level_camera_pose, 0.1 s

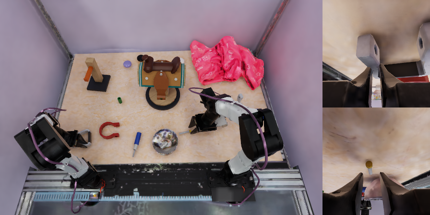R 127 918 388, -25 97 -6, 21 0 -98, 30. L -403 936 319, 23 97 -2, 7 0 100, 9. Camera 951, -3 87 49, 100 3 0
R532730347475597494521500402030 L399734330523597498507500600009

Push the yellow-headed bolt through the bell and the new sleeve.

R532735348475597495522501403030 L399734330523597498507500600000
